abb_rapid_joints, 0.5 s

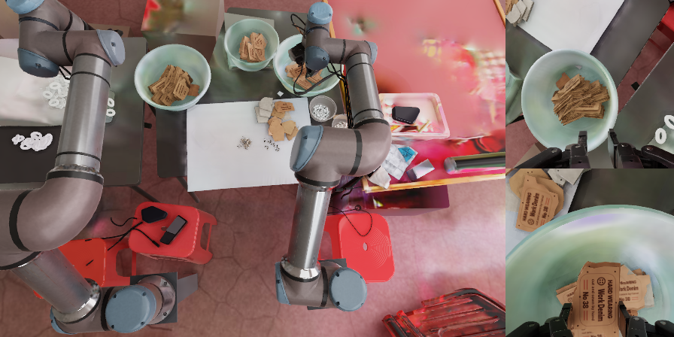R joints 81 -39 53 -107 -92 58, 835 -318 95, 5 -6 -100, 92 40 2, 51. L joints 89 -61 63 -104 -104 -38, 751 356 311, 20 -25 -95, -55 77 -32, 25. Camera 108 -6 1108, 29 -6 -95, -8 -100 4
T_ROB_R: MoveAbsJ [80.7,-39.1,52.9,-107.3,-92.4,57.9], vmax, fine, tool0;
T_ROB_R: g_MoveTo 51.3;
T_ROB_L: MoveAbsJ [88.6,-61.1,63.0,-103.8,-104.1,-38.0], vmax, fine, tool0;
T_ROB_L: g_MoveTo 24.9;

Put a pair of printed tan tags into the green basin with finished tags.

T_ROB_R: MoveAbsJ [80.3,-26.5,39.2,-107.2,-93.8,43.5], vmax, fine, tool0;
T_ROB_R: g_MoveTo 40.6;
